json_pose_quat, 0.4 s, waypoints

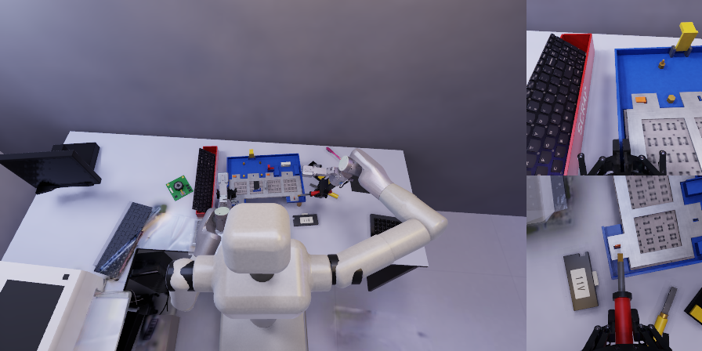R 398 -257 147, 6 36 -93, 99 -14 0, 19. L 460 154 89, 83 3 -56, 3 -100 0, 4. Camera -182 1 1288, 51 -1 -86, -3 -100 0
{"right": {"position": [0.398, -0.257, 0.147], "rotation": [0.121, -0.742, -0.643, -0.143], "gripper": 0.019}, "left": {"position": [0.460, 0.154, 0.089], "rotation": [0.009, -0.882, -0.014, -0.470], "gripper": 0.004}}

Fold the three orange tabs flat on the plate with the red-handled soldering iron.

{"right": {"position": [0.396, -0.252, 0.140], "rotation": [0.123, -0.742, -0.644, -0.143], "gripper": 0.000}, "left": {"position": [0.459, 0.154, 0.089], "rotation": [0.008, -0.882, -0.011, -0.472], "gripper": 0.000}}
